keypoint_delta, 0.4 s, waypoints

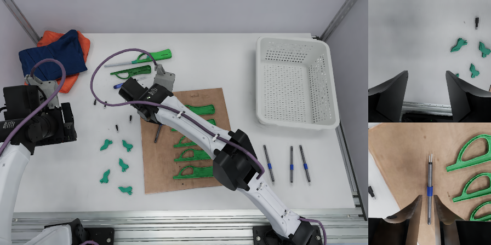R -72 814 371, 12 87 48, 97 1 -25, 19. L -338 719 264, -6 88 48, 99 -1 13, 53. Camera 870, 1 92 39, 100 -1 0

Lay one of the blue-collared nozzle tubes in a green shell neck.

R527473490501503493493502498 L528504516516504488506505499
